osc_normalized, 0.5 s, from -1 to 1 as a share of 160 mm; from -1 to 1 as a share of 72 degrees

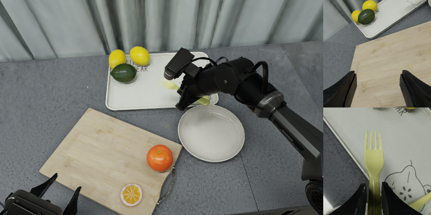R 444 -55 127, 51 34 -79, 75 -63 22, 12. L 194 224 141, 89 -26 -39, -41 -81 -41, 45. Camera 16 40 638, 59 -5 -81, -8 -100 0

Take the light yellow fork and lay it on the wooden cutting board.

[-0.619, 0.269, 0.105, -0.031, -0.158, 0.405, 1.00, 0.040, -0.343, 0.163, 0.160, 0.040, -0.299, 0.16]
